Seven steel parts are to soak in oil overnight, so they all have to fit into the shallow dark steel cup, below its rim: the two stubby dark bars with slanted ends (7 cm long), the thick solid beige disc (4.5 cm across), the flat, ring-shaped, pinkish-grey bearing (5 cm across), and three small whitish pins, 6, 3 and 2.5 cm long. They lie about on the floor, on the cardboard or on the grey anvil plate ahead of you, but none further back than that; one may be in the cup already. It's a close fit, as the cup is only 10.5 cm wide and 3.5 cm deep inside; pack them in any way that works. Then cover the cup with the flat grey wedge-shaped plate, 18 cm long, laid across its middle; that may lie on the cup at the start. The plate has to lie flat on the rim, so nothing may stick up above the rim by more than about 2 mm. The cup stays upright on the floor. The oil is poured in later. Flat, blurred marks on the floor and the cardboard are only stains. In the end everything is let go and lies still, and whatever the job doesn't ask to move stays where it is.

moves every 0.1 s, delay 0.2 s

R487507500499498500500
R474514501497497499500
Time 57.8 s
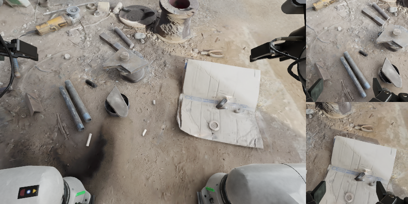C561 R588593340500588548600498503089e579546188 L408593336498588548600501501089e431545186

R465519502496496499500
R468517503497497499500
R469516503497496500500
R468517502497496499500
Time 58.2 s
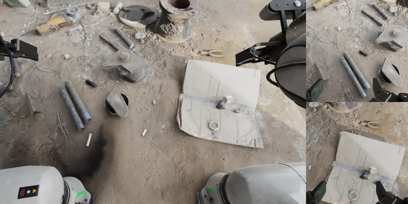C561 R578598340499590544600497508089e581544190 L408593336498588548600501501089e431545186

R468517503496497499500
R469517503496497499500
R468516502497496499500
R468516502497496499500
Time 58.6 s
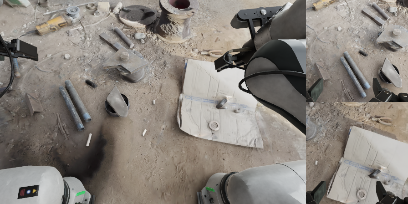C561 R565606340498592540599496514089e583540195 L408593336498588548600501501089e431545186

R468516502497497499500
R468517503496497500500
R468516503497496500500
R468516503497496499500
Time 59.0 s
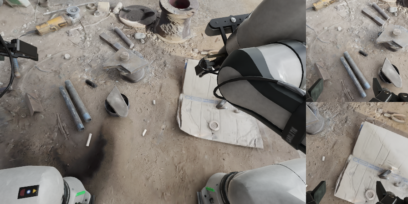C561 R552612341497594535598495520089e583534202 L408593336498588548600501501089e431545186

R468516502497497499500
R467517502496497499500
R468517503496496500500
R469517503496496499500
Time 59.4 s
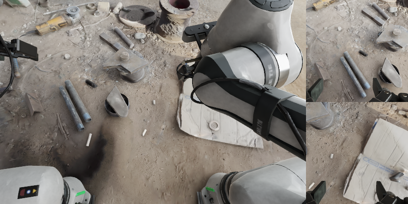C561 R539619341497595530597495525089e582527213 L408593336498588548600501501089e431545186

R468516503497496499500
R467516502497497499500
R468516502497497500500
R469517502496497500500
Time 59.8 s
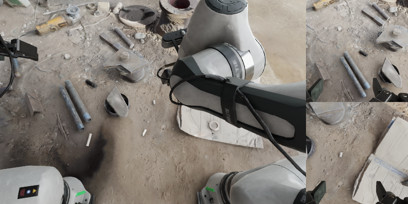C561 R526626342497597525595495532089e578522225 L408593336498588548600501501089e431545186

R468516503496496499500
R467517503496496499500
R467516503497497499500
R469517503497497499500
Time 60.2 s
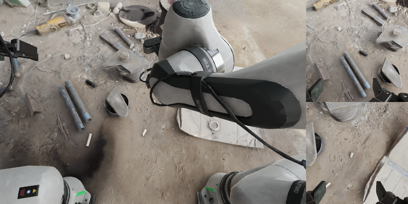C561 R513633342497598519593496537089e573519238 L408593336498588548600501501089e431545186

R469517502497496499500
R468517503497496499500
R468517503497496499500
R468516503497497499500
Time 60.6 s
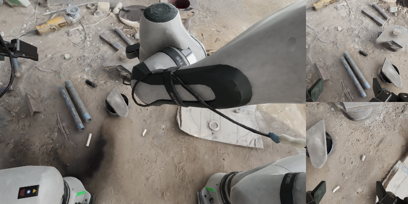C561 R500640342497599514590497543089e567518251 L408593336498588548600501501089e431545186

R469516503496497499500
R469516503496496498500
R468517502496496498500
R468517503497497499500
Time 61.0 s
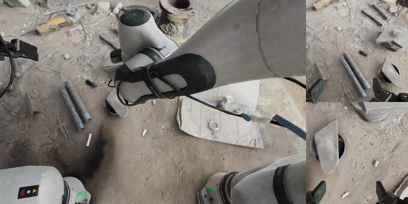C561 R489646343497599510588498547089e562520263 L408593336498588548600501501089e431545186

R472515502497497499500
R477512502497497499500
R481509502498498499500
R490505502
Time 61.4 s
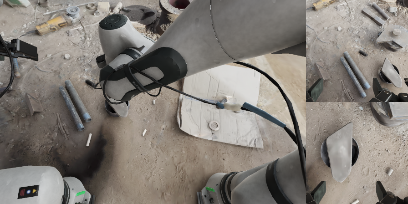C561 R475654343499600504585499553089e555525276 L408593336498588548600501501089e431545186

R492505501499499499500
R492505501
R489506501499499499500
R492505501
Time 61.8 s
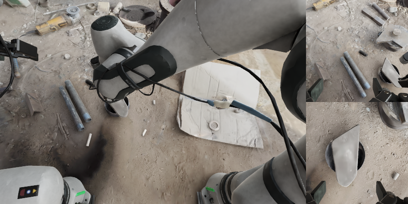C561 R471656344499600502584500554089e552527281 L408593336498588548600501501089e431545186

R494503501499499500500
R494503501
R494504501499499499500
R493504501
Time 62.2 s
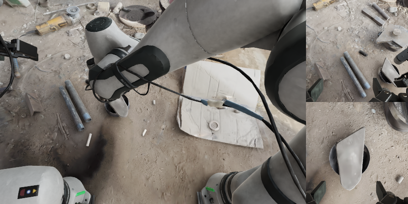C561 R467658344499600501583500555089e550529284 L408593336498588548600501501089e431545186

R495502501
R499501501
hold
hold
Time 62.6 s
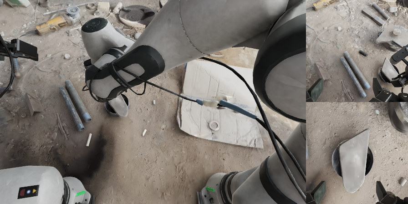C561 R465659344500600500583500556089e548531286 L408593336498588548600501501089e431545186

hold
R498511504
R495523508
R492532511499500501500
R492529511
R496515508
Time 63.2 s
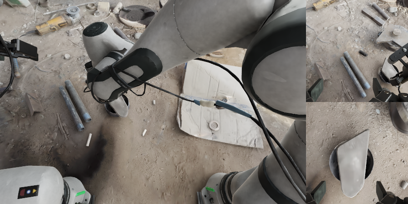C561 R464665345501600500583500556089e547533289 L408593336498588548600501501089e431545186

R497512503
R497513501
R498516502
R498510503
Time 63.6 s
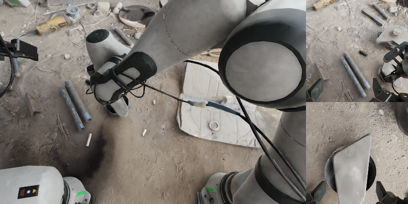C561 R463672347500600499583500556089e544538294 L408593336498588548600501501089e431545186

R499506502
R499506501
R499509501
R499510501
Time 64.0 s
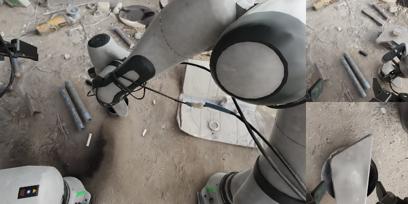C561 R462676348500600499583500556089e543540296 L408593336498588548600501501089e431545186

R499508501
R499508501
R499505501
R499502501
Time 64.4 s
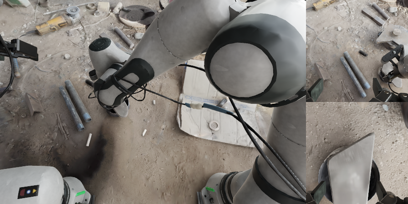C561 R463680348500600499583500556089e542541297 L408593336498588548600501501089e431545186

hold
hold
hold
hold
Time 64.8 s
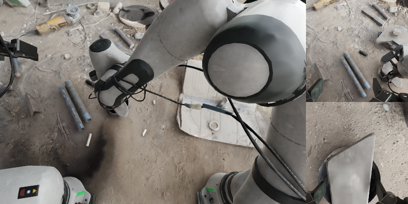C561 R462680348500600499583500556089e541542297 L408593336498588548600501501089e431545186

R499500501500500500460
R499500501500499500460
R500500500500499500460
R500501500500500500460
R501501500500500500460
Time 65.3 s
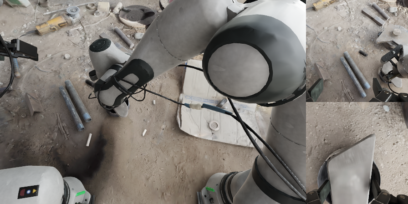C561 R462680348500600500583500556074e541542297 L408593336498588548600501501089e431545186

R501501500500500500460
R501501500500500500460
hold
hold
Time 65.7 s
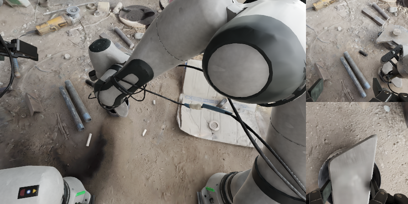C561 R462680348500600500583500557072e542541297 L408593336498588548600501501089e431545186

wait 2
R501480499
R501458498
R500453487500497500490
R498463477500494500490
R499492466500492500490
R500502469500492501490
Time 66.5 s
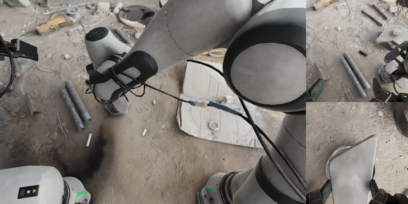C561 R463668345501600500581500559072e545536292 L408593336498588548600501501089e431545186

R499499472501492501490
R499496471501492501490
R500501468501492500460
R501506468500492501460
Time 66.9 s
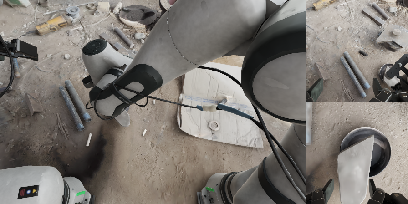C561 R464669333501600499574500568063e546532286 L408593336498588548600501501089e431545186

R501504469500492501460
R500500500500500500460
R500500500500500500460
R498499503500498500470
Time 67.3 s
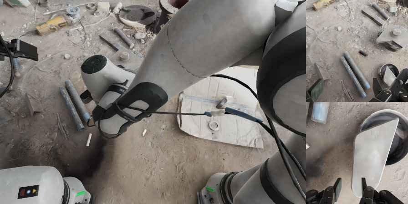C561 R465672321500600499567500574035e546530283 L408593336498588548600501501089e431545186

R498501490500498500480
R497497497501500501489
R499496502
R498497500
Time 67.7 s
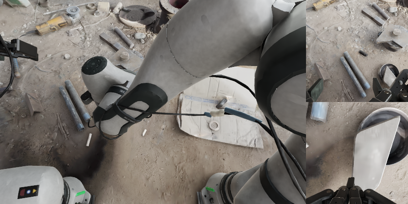C561 R465673321501600499566500575001e546530283 L408593336498588548600501501089e431545186

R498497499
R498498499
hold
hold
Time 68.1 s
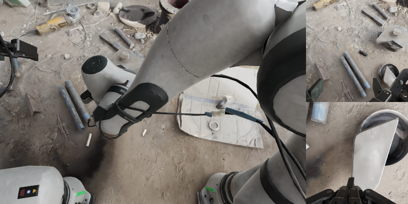C561 R465672322500600500566500575000e546530283 L408593336498588548600501501089e431545186

hold
R500500505500502500540
R499500509499503500540
R499501513499504499540
R498502513499504500540
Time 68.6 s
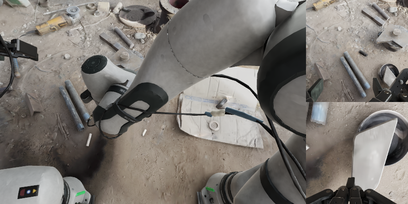C561 R465672322500600500568500574007e546530283 L408593336498588548600501501089e431545186

R498501512500503500540
R498501511500503500540
R498501511500504500540
R498502512500504500540
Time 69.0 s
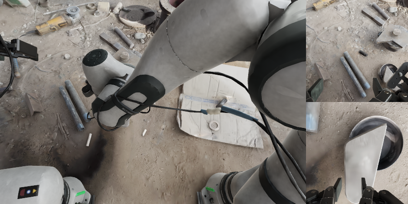C561 R464672327500600499571500570044e546531285 L408593336498588548600501501089e431545186

R499503512500504500532
R498503512500504500523
R498509511500503500513
R499512509
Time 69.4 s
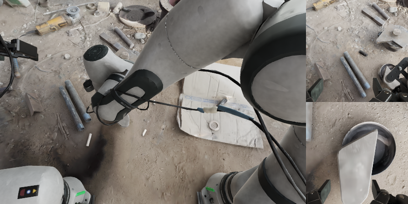C561 R464672331500600499575500566076e545532287 L408593336498588548600501501089e431545186

R499512505500501499500
R498509503
R498508501
R500509501
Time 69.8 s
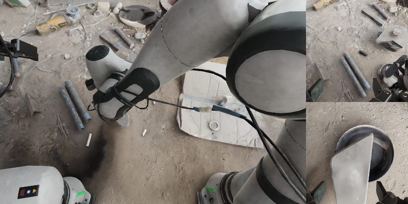C561 R464676335500600499577500564089e544535290 L408593336498588548600501501089e431545186

R500509502
R499509502
R498509501
R499507501
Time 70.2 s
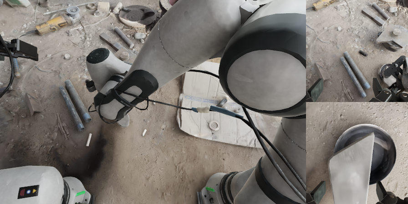C561 R464679335501600499577500563089e543537291 L408593336498588548600501501089e431545186

R499503502
R499501502
hold
hold
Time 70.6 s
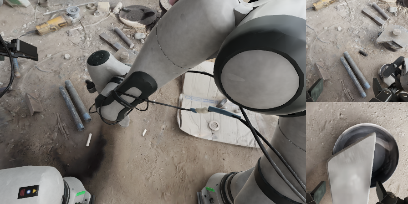C561 R464680335501600499577500563089e542538292 L408593336498588548600501501089e431545186

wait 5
R500500500500500500460
R500500500500500500460
R500500500500500500460
R500500500500500500460
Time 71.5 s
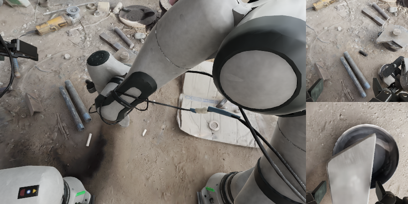C561 R463681335501600499577500563082e541538292 L408593336498588548600501501089e431545186

R501500500500500500460
R501500500500500500460
R501500500500500500460
hold
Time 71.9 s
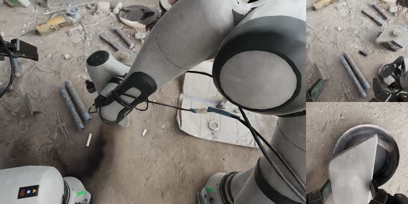C561 R463681335501600499577500564072e542538292 L408593336498588548600501501089e431545186

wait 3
R501492500
R501483500
R501479492500498500490
R497478483500495501490
R498490472500493501490
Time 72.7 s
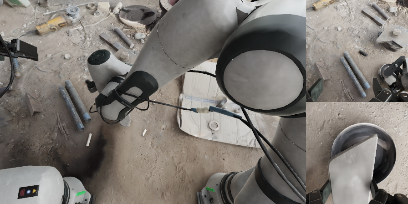C561 R465679335501600499577500564072e542536291 L408593336498588548600501501089e431545186

R499498470500492501490
R499500471501492501490
R498499471501492500490
R497496484501495500490
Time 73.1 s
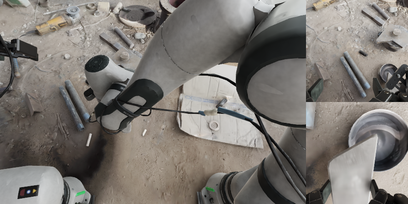C561 R465677324501600499570500571072e544533286 L408593336498588548600501501089e431545186

R497496486500496501490
R497496488500495501490
R498497481500494501490
R497496488501497501490
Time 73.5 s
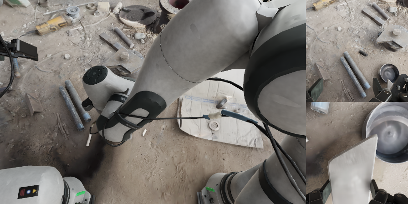C561 R466678316501600499564500577072e544531284 L408593336498588548600501501089e431545186

R496495494501498501490
R497496494501497500490
R497497491501497500490
R496496491
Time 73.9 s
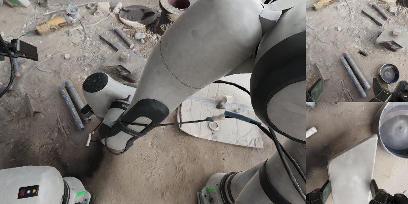C561 R466678311501600499560500580072e544531282 L408593336498588548600501501089e431545186

R497495494501498501490
R497495495
R497496493500498501490
R496495495
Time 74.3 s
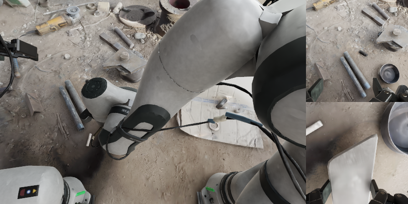C561 R466679308501600499557500582072e544530281 L408593336498588548600501501089e431545186

R496495498
R496494501
R496495501
R496495501
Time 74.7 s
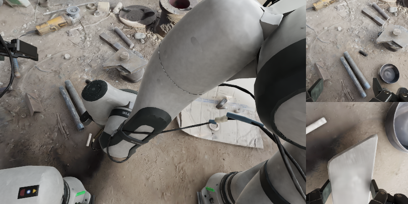C561 R466679306501600499556501583072e544530281 L408593336498588548600501501089e431545186

R496495501
R497496500
R499498499
hold
hold
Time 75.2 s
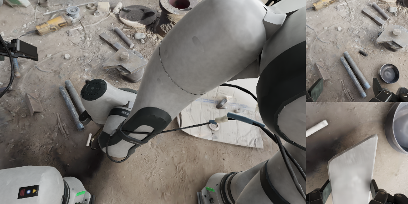C561 R465678306500600499556501583072e544530280 L408593336498588548600501501089e431545186

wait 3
R500509500
R499516501
R499519501
R498515502501499500490
R499510501
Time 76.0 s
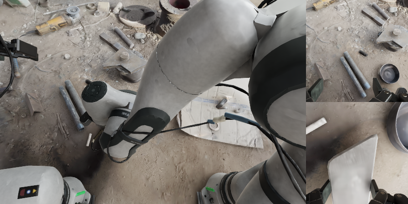C561 R466680306501600499556501583072e543531281 L408593336498588548600501501089e431545186

R498509500
R499508500
R499508502
R499507502
